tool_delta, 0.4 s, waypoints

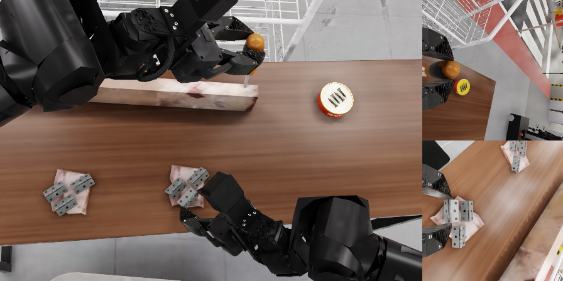R 88 900 168, -45 79 42, 68 0 73, 40. L 156 645 368, 77 53 36, 43 0 -90, 30. Camera 976, 13 94 31, 99 -14 0

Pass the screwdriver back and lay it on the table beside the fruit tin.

R502499493500500500510 L483475468514489491485
